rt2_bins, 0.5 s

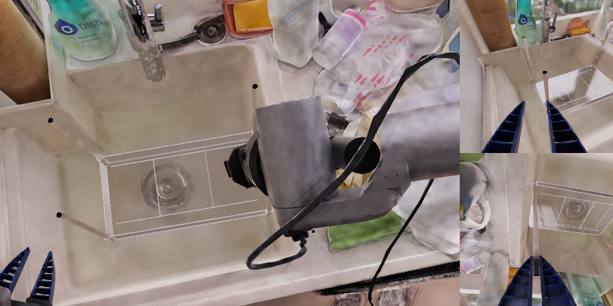R 386 -66 149, 28 0 -96, -14 99 -4, 8. L 295 293 119, 85 -31 -42, -34 -94 1, 31. Camera 188 22 910, 26 -5 -96, -19 -98 0

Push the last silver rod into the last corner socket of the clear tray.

0 129 128 122 128 128 128 255 128 128 128 128 128 128 178
